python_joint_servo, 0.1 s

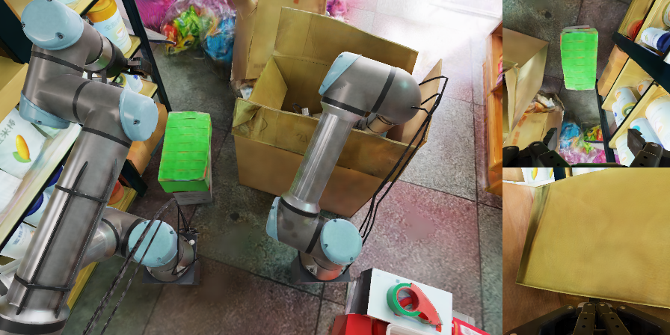R joints 64 -42 107 -101 -33 37, 541 -116 350, -2 95 -32, 100 -1 -8, 0. L joints 72 -127 111 -104 -81 -15, 378 309 849, 52 0 -86, 2 100 1, 88. Camera -188 13 1421, 46 -3 -89, -1 -100 2
right.servo_j([1.116, -0.740, 1.862, -1.758, -0.571, 0.642])
right.gripper.move(0.000)
left.servo_j([1.250, -2.212, 1.942, -1.820, -1.406, -0.257])
left.gripper.move(0.088)

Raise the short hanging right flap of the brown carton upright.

right.servo_j([1.116, -0.744, 1.870, -1.771, -0.563, 0.649])
